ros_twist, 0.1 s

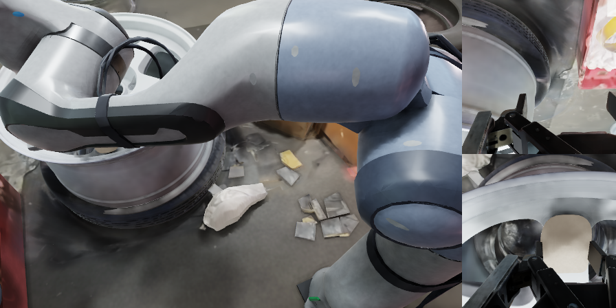R 451 109 379, 16 -5 -99, 16 99 -2, 53. L 352 356 402, 49 0 -87, 2 100 2, 88. Camera -2 3 884, 51 -20 -84, -38 -93 0

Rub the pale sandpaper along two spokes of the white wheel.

right_twist: {linear: {x: 0.059, y: -0.006, z: 0.024}, angular: {x: 0.00, y: 0.00, z: 0.00}}
right_gripper: {position: 0.014}
left_twist: {linear: {x: 0.000, y: 0.000, z: 0.000}, angular: {x: 0.00, y: 0.00, z: 0.00}}
left_gripper: {position: 0.088}
